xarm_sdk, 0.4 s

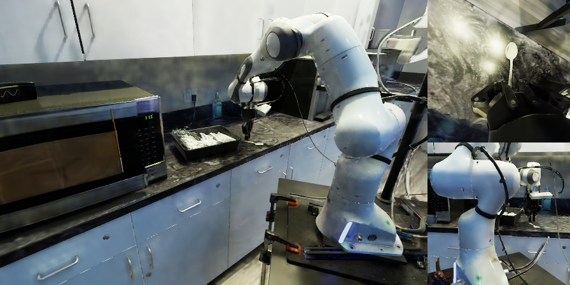R 380 -526 37, -2 0 -100, 17 99 -1, 24. Camera 230 618 511, 26 -87 -41, -96 -29 0
arm.set_servo_cartesian([379.6, -525.6, 37.2, -179.7, -0.8, 170.4])
arm.set_gripper_position(228)

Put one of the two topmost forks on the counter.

arm.set_servo_cartesian([450.6, -504.6, 112.5, -178.7, 3.3, 155.3])
